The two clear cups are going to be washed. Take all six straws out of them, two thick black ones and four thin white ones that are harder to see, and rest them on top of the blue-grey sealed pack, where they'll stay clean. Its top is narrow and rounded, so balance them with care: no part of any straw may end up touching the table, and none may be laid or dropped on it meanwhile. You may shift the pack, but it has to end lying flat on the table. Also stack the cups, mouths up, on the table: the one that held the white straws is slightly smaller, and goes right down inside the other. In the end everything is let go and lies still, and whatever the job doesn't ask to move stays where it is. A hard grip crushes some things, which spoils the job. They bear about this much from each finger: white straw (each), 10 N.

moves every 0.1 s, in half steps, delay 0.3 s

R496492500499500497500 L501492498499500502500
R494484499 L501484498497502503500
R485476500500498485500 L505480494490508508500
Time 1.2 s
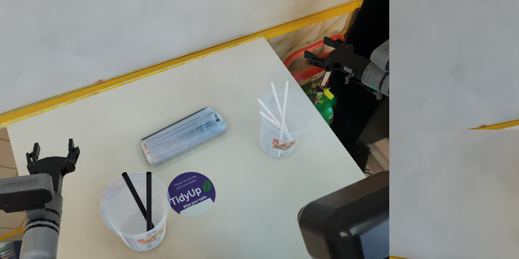C558 R565687426437527573576501565064e616677315 L421690359484529595599501516065e476678252

R481476498496498474500 L507476490485512515500e453482477
R478472499494496460500e524470559 L510474483476520524500e433470472
R482476501492494450500e522454582 L508476473468524532500
R491480505492490439500 L511480470462532536500
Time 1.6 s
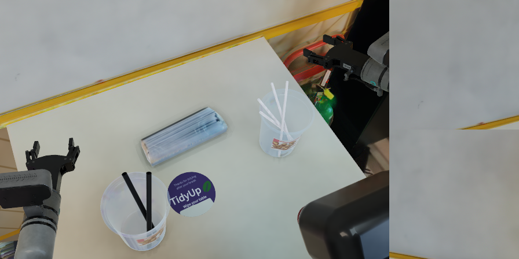C558 R564685426439532573576498565064e616676318 L422687358487532594599505512064e473676251

R494486504487486435500 L518488471461540537500
R499486502483482435500 L516490470462546536500
R504484500480482436500 L518490471463548534500
R507474485479478440500 L517486472466550533500
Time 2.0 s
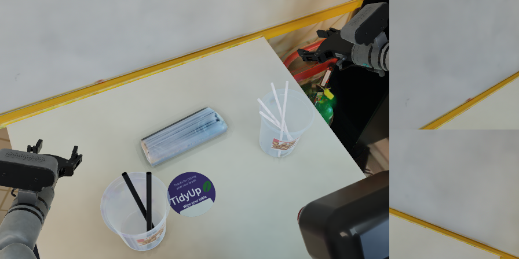C558 R560683425452559565568478570064e618666334 L426683353496552586596526488064e458668248

R506464472475476443500 L516486474467552529500
R509456456473476448500 L516486474470554524500
R507448444471474452500 L515484476470556522500
R509450441474478460500 L519484473472558518500
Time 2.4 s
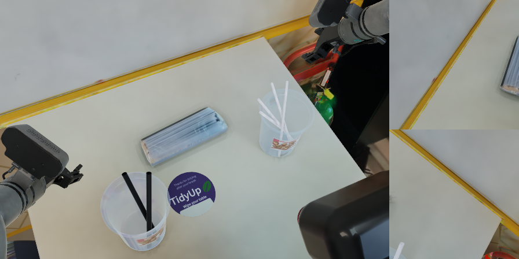C558 R562681422477585547543465583064e610644354 L430683347510573568576538448064e443652253

R504450443478482470500 L523480473476558515500
R504466456483486479500 L525482468478558510500
R502476472489492486500 L529480465480558506500
R501488487494496493500e498474499 L527482468483548503500
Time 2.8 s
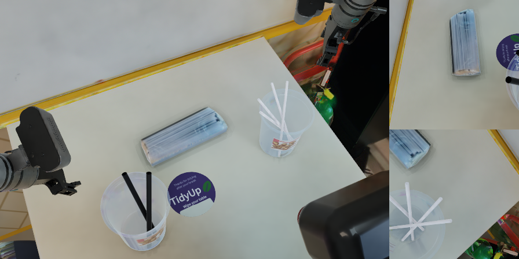C558 R564673411501596527517473595064e597624361 L434682340521588543540532414064e437635264

R497494497e511482500 L525482474487540501500
L516488479489526500500
L510492487493516501500
L505496494497508501500
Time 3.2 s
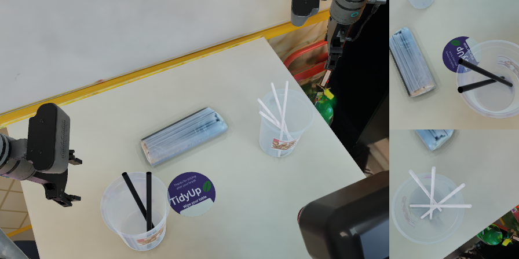C558 R565670406508598520510479597064e592616361 L440679333531593520503521402064e439624275

hold
hold
hold
R498502499500494500500 L503500503504506502500
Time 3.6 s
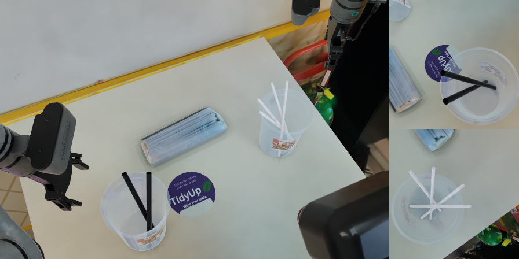C558 R565669406508598520510479597064e593615361 L442678331532594513492517402064e440620278

R496504500501486498500 L506500505505514502500
R490508502500474496500 L514502508511526505500
R486510502499464493500 L518502513516534507500
R479512502500452491500 L525504518522546510500
R472514503500442489500 L529504519527556512500
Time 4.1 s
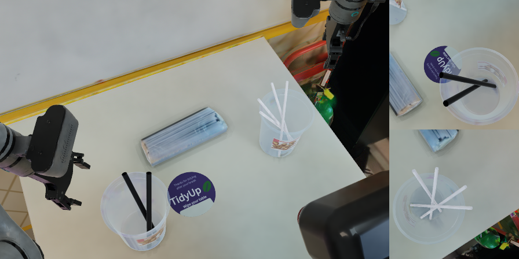C558 R564669406507597521502478598064e593616361 L442678331531594514484520403064e440621278

R471516502499436487500e500492500 L532504521528560515460e491510481
R472516503499436487500e500492500 L530506520528562517460e493508481
R473508506501436487500 L526502520527562519467
R476510505502436486500 L525504518527562519486
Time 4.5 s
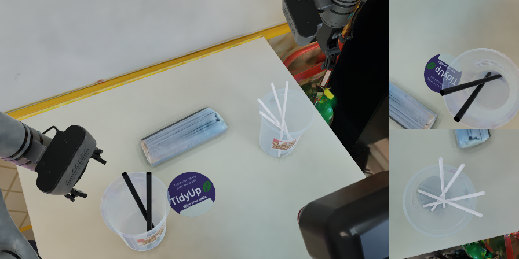C558 R560672407507597524464480591064e592616361 L447678335529594519449532420058e439625276

R471514502500434485500 L530504520526562520495
R469516501501434483500 L532504521526560520500
R466516502501438483500 L535504524525560522500
R463518503502440486500 L535506524522558523500
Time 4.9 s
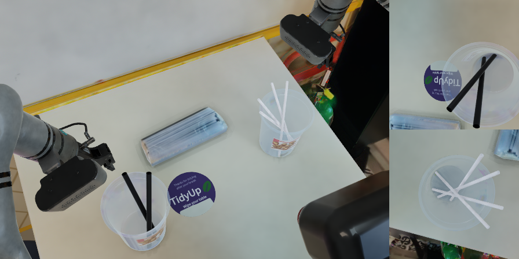C558 R555674408505596527424486563064e592615361 L453678339526593525415534461020e439627274

R465516504501450487500 L535506524520548520500
R471516502500458489500 L533504524515540515500
R476512500501472492500 L525502518510528511500
R483510499501482494500 L519500515507518508500
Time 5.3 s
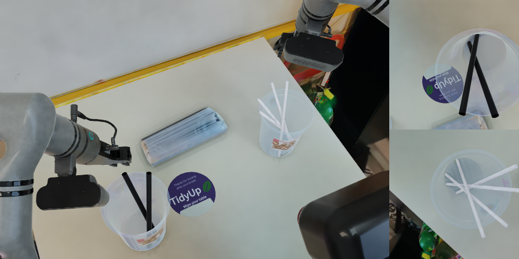C558 R548677409503595530403496523064e589616360 L460679344523592531403522507020e439629274

R491506500499490497500 L510502507505508504500
L503502503
hold
hold
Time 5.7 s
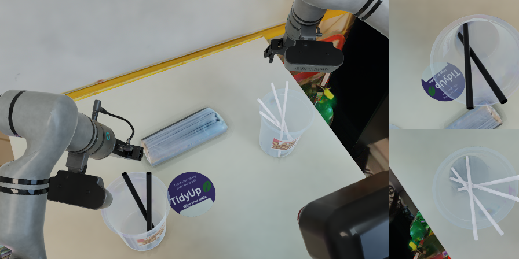C558 R544679410503595531400501504064e586616360 L464679347522592533404513525020e440630275

hold
hold
R503512493500500500460
R508524488500500500460
R519546482501500498466
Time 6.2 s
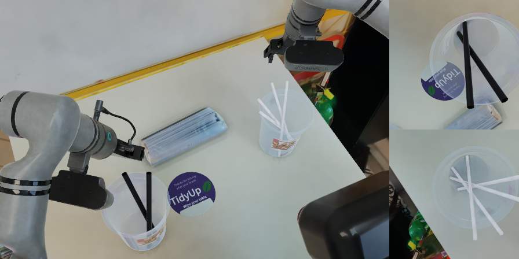C558 R544679410502595531400501504064e586616359 L464679348521592534404513526020e440630275

R524556480501500498485
R519542487499500497495
R512536497
R506534501
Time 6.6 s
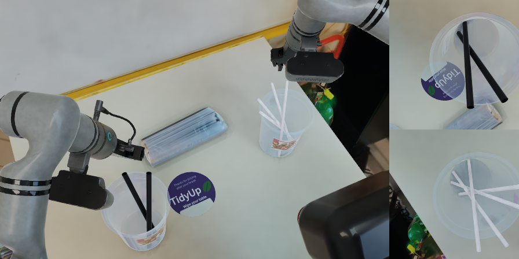C558 R545685407502595531400501503022e589620360 L464679348522592534404513526020e440631275

R511536500
R506526501
R505522502
R502518505
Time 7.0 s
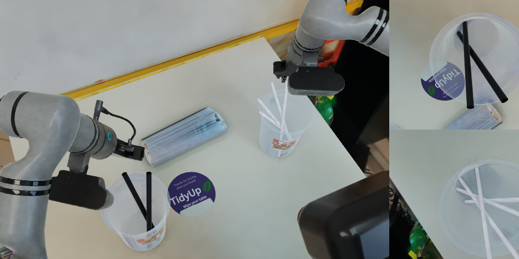C558 R548693406503595531400502503019e592625360 L464679348522592534404513526020e440631275

R504516506
R504516506
R505514504
R503512503
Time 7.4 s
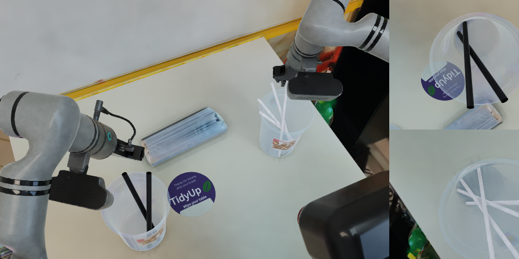C558 R548697406503595531400502503019e593628360 L464679348522592534404513526020e440631275

R503512503
R503510503500502500488
R504504502500502500488
R504502502500500500493
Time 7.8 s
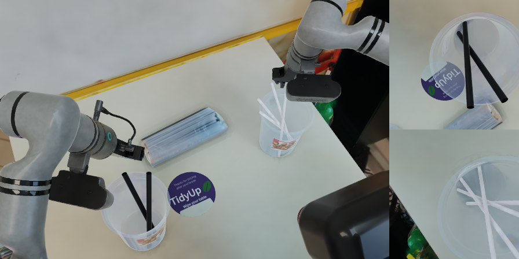C558 R548699407503595531400502503019e593629360 L464679348522592534404513526020e440631275

hold
hold
hold
hold
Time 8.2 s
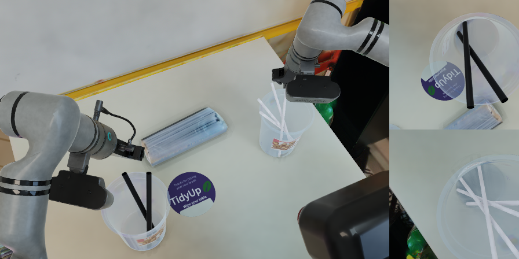C558 R548700407502595531400501504005e593629360 L464679348522592534404513526020e440631275

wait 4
R500484500
R500468500
R496440500
R496422500
R495430502
R497450503
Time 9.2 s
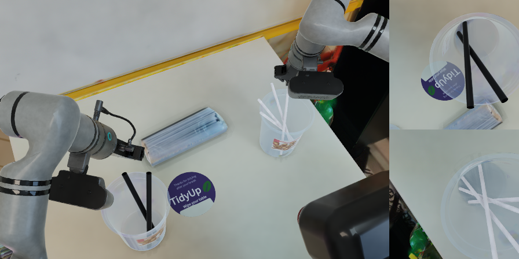C558 R549696407503595530400502504005e593627360 L464679348522592534404513526020e440631275

R497474501
R497488501
hold
R496498498
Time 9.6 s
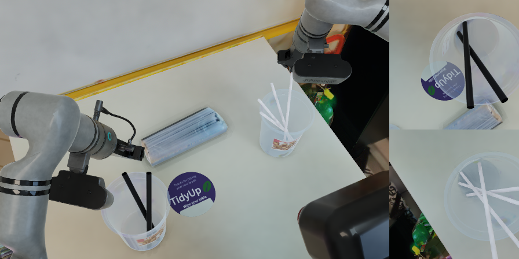C558 R549685408503595531400502504005e592621361 L464679348522592534404513526020e440631275

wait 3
R500488500
R500476500
R499450502
R500432500
R495410496503508503500
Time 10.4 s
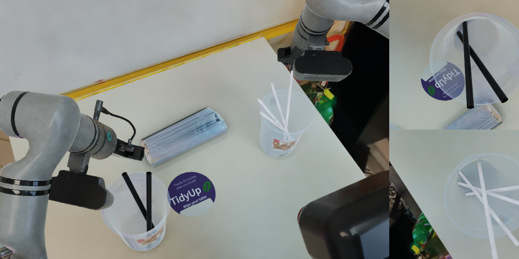C558 R548682407503595531400502504005e591619361 L464679348522592534404513526020e440631275

R494400489504516506500
R485410480505528513500
R481426474504538520500
R475462469506546525500
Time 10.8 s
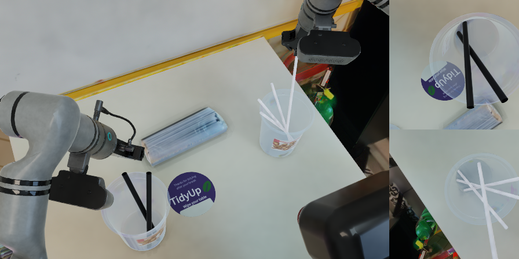C558 R548671407503595531400501506005e590612360 L464679348522592534404513526020e440631275

R469490466507554529500
R471530467504558530500
R469552471503560532500e514542508
R468572473500558533500e514550508
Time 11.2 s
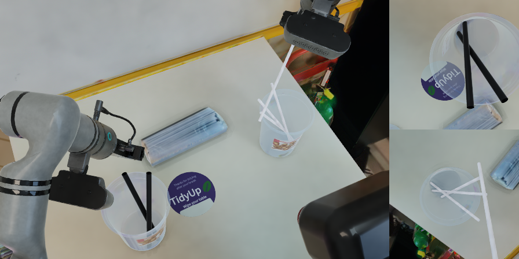C558 R543655400497594535409483539005e588606359 L464679348522592534404513526020e440631275

R464576473500556535500
R466580474500558535500
R464580473500558535500
R464580473497556536500
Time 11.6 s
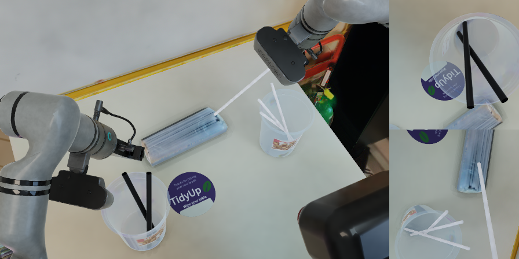C558 R536665394490591540443462573005e589615360 L464679348522592534404513526020e440631275

R462578472495556540500
R462578472494556539500
R463578470494554539500
R461578469493554541500
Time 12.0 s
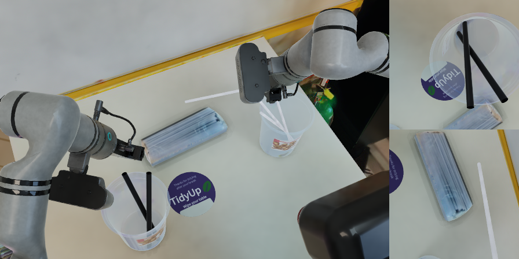C558 R528680390484588545493454588005e588630358 L464679348522592534404513526020e440631275

R462580468491554544500
R462580468489554543500
R464580468487552543500
R472578479489546539500e511552461
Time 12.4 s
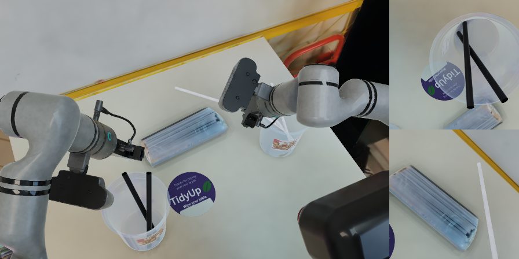C558 R521696385478584549544464582005e586647352 L464679348522592534404513526020e440631275

R482578486490540533500e520538470
R496562500494528524500
R500554500494520519500
R506540505495512511500
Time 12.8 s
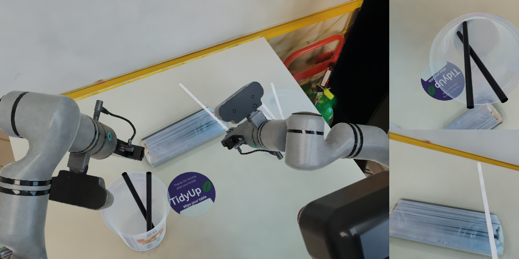C558 R514711380471580552578488561005e587661343 L464679348522592534404513526020e440631275

R510530507498506504500e518488519
R506514507e511480525
R504500511
R500498504
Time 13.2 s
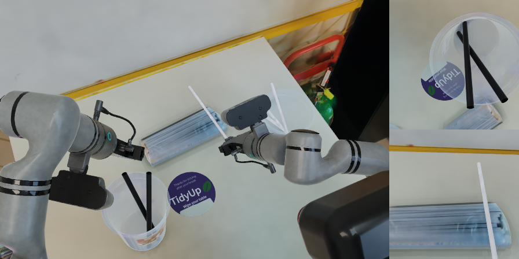C558 R514721380469579553586500550005e591666338 L464679348522592534404513526020e440631275

hold
hold
hold
hold
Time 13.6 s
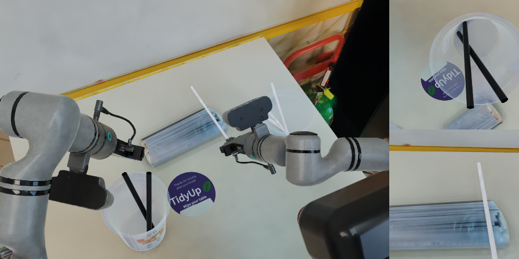C558 R515722381469579554587500550005e592663341 L464679348522592534404513526020e440631275

R501514498 L504514491498502499500
R499528497 L507528484
R500536496e503492508 L511548474500504500500
R498536495e501486513 L514560469500506500500
R499524502 L510552472
R499514502 L510546487
R499508502 L511544496
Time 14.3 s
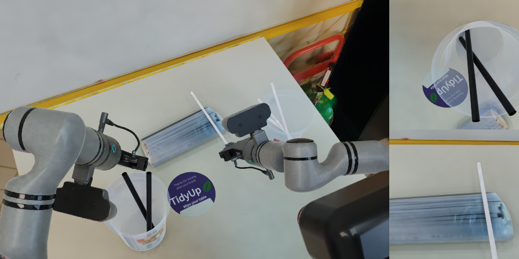C558 R514728380469579553587500549005e592663341 L466686344522592533405513528020e440635272

R501506498e496474523 L512540499500502500500
R501504498e496468529 L507528499
R499496506 L505522502
R498498504 L505520504
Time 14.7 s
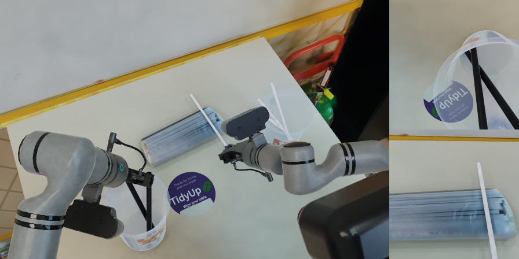C558 R514731380469579553587500550005e592662342 L468695342523592533405513529020e441641268

Re495480515 L506518505
Re494476519 L505514504
R498496504 L503514503
L501510503
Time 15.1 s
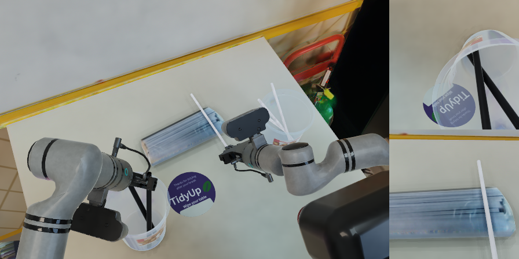C558 R515731380469579553587500550005e591659346 L469700342523592533406513530020e442644268

L503510503
Re495476515 L503512503
Re495478515 L503508503500502500488
R500496504 L502504501500500500488
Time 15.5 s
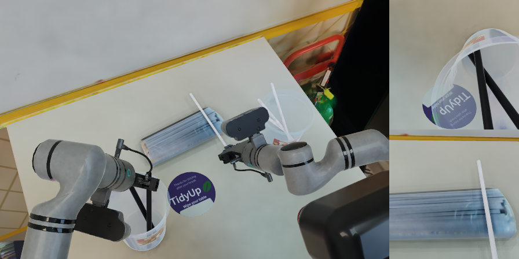C558 R514731381469579554587500550005e590656347 L470702343523592533405513530020e442645268

L500500500500500500492
hold
hold
hold
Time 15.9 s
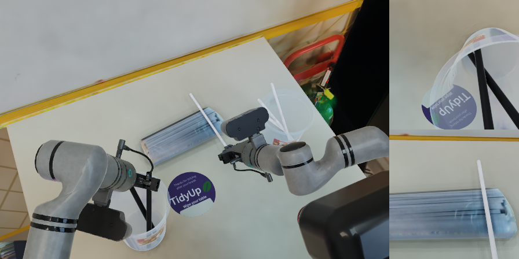C558 R514731381469579554587500550005e589654349 L470703344523592533406513530010e443646268

hold
hold
hold
hold
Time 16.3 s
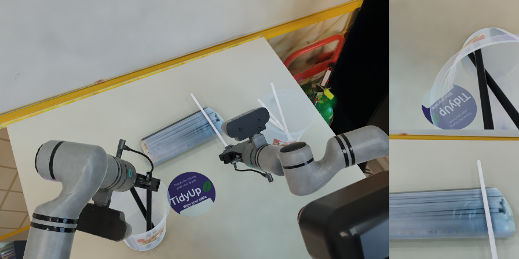C558 R515731381469579554587500550005e589654349 L470703344523592533406513530010e443646268

R500500500500498500511 L500488500
R500500500500498500511 L500478500
R500502500500500500508 L501452503
L500434500
Re493482510 L499410502
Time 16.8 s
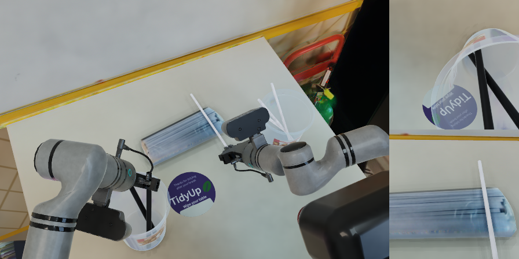C558 R514731380469579553586500550010e589654349 L470702343523592532406513530010e442645269

Re492480512 L499394502
R498484504 L498384504
R503476499 L499384502503504503500
R504466495501494494500 L499398502505512509500
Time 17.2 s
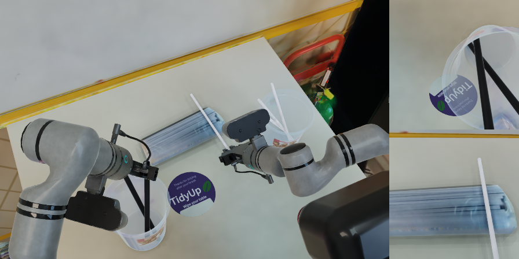C558 R514731380469579553587500550015e589652350 L471687343524592532406514530010e441637272

R504458495504488491500 L500410504508520512500
R501452498507478484500 L502432505513530521500
R501452498509470475500 L503450508515536526500
R497456501511460470500 L507480510514546533500
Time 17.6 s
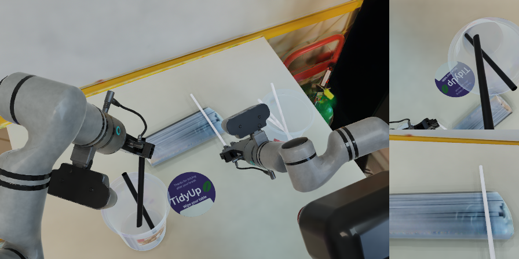C558 R515726380469579553585497553015e588648352 L470666343522592533407510536010e440623277

R498466504514452465500 L507502514516552538500
R499472506515448463500 L512526518516552538500e501502503
R497474507515448463500 L516540523513552539500e502512505
R498476510514448465500e484452506 L516554523511554540500
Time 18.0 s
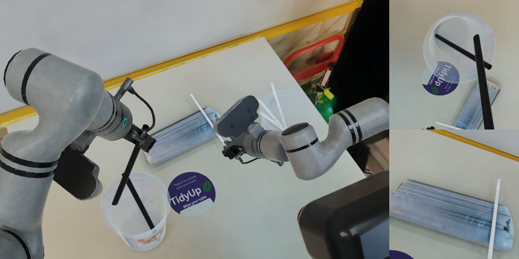C558 R514718379471581551569481570015e586640356 L471658345515592536419491558010e441616280

R496476509514448465500e486456502 L521562527509554539500
R502476510514448465500 L523568528506552540500
R502472510511446466500 L523568528505552542500
R508466517511448466500 L528570530505554542500
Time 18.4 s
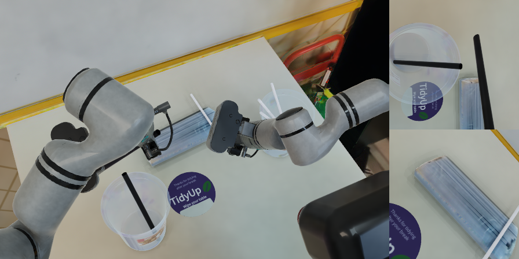C558 R514713380474584548521457588015e582628358 L474667349502591542461462584010e442619282

R510462522513448466500 L530574531503554543500
R514458524510448467500 L534582533501552542500
R518456528510448467500 L536586536500552544500
R521454531509448469500e517460501 L538592537497552545500
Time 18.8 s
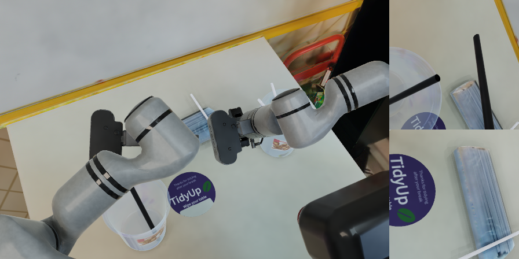C558 R514707381477586545470450581015e581618358 L477682355491588546508455589010e446625287

R522454530509448469500e517466501 L542594539496552544500
R524454529508448468500 L543592537494548543500
R523454528507448470500 L544588535492546542500
R522452530508448473500 L539574531493540536500
